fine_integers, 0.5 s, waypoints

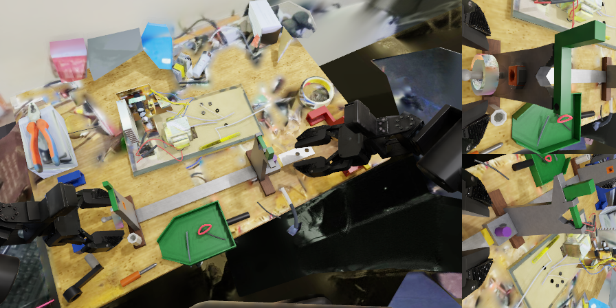R 439 -201 90, 26 72 -64, 94 -34 0, 41. L 388 241 54, 11 -63 -77, -98 -18 0, 65. Camera 157 24 823, 40 -9 -91, -21 -98 0
43950,-20106,9022,-20245,-14234,-9481,4123,38758,24125,5417,19952,-16684,7213,6513

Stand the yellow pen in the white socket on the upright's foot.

43954,-20096,9047,-20241,-14251,-9481,4060,38344,25952,8216,19919,-16685,7258,6762
